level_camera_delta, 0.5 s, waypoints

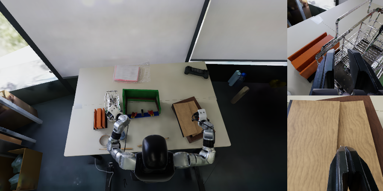R 351 1061 421, -18 64 75, 98 3 21, 0. L -256 1016 446, -70 41 58, 64 0 77, 19. Camera 1175, -2 87 49, 100 2 0

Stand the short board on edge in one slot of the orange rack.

R500500500500500500500 L592474487529554535507
